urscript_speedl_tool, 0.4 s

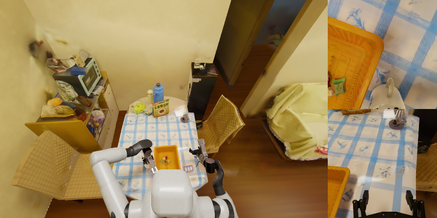R 274 1088 541, -18 59 78, 98 2 21, 71. L -117 1174 463, 0 100 0, -88 0 -48, 31. Camera 1254, 1 74 68, 100 -1 0

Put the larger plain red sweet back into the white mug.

speedl(in_tool([0.000, 0.000, 0.000, 0.00, 0.00, 0.00]), a=5) # right
rq_move(0) # right
speedl(in_tool([0.001, -0.002, -0.002, 0.01, 0.00, 0.01]), a=5) # left
rq_move(88) # left
